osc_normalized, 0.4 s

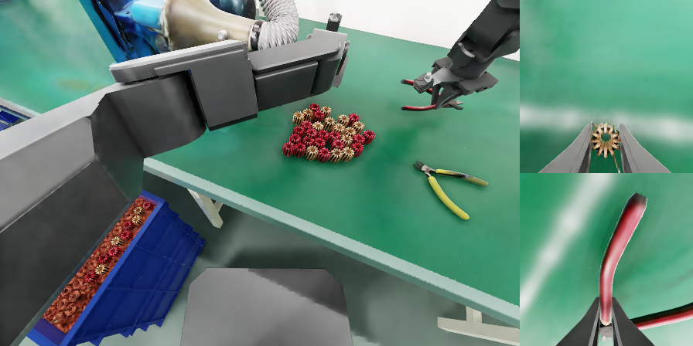R 622 -410 50, 3 -14 -99, 97 26 0, 10. L 703 -125 56, 59 -19 -79, -31 -95 -1, 25. Base. Camera 220 24 407, 50 0 -87, 1 -100 0

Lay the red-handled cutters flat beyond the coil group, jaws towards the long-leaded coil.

[0.021, 0.043, 0.065, 0.027, -0.014, -0.226, 1.00, -0.002, -0.008, 0.005, -0.001, -0.002, -0.009, 0.71, 0.000, 0.000, 0.000]
